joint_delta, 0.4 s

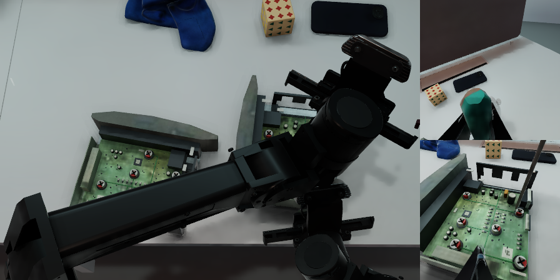R joints 59 68 9 27 46 25, 235 -142 56, 89 13 -43, 14 -99 -1, 0. L joints -66 116 104 -6 -32 -6, 334 -200 274, 79 -52 -31, -56 -83 -2, 20. Camera 11 -2 847, 38 2 -93, 0 -100 -2

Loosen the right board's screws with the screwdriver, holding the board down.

R503503498477491502500 L568462440550763583480
